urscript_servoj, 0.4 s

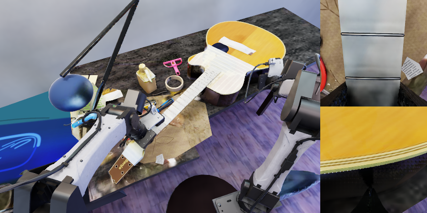R joints -43 122 71 12 -22 -16, 437 -557 56, 78 -23 -59, -29 -96 -1, 0. L joints -31 100 74 -52 6 29, 300 32 96, 12 -19 -97, -88 -48 -1, 43. Camera 7 0 717, 55 -7 -83, -28 -96 -10
servoj([-0.7517, 2.1261, 1.2441, 0.2044, -0.3857, -0.2779]) # right
rq_move(255) # right
servoj([-0.5355, 1.7386, 1.2845, -0.9082, 0.1001, 0.5107]) # left
rq_move(137) # left

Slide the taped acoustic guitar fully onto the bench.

servoj([-0.7156, 2.1964, 1.3599, 0.2010, -0.4478, -0.2987]) # right
servoj([-0.5594, 1.7973, 1.3247, -0.8240, 0.1294, 0.4443]) # left
rq_move(255) # left
